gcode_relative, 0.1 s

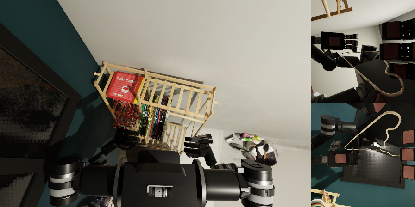R 172 -179 302, -84 44 32, 48 34 81, 75, tips -29 89 164, -11 168 192, -16 192 169, -14 211 140. L 193 170 338, -94 -26 20, -32 55 -77, 35, tips -22 -99 155, -26 -147 161, -40 -152 125, -39 -169 98. Camera 74 8 1368, 37 2 -93, 3 -100 -1

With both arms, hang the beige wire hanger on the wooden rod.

T1 G91 G1 X0.9 Y3.4 Z1.3 A0.1 B-0.1 C0.4 S68.5
T1 M100 (index) -5.6 -6.2 -5.4
T1 M100 (middle) -5.7 -6.6 -5.3
T1 M100 (ring) -5.6 -6.7 -4.9
T2 G91 G1 X0.0 Y0.0 Z0.0 A0.0 B0.0 C0.0 S34.5
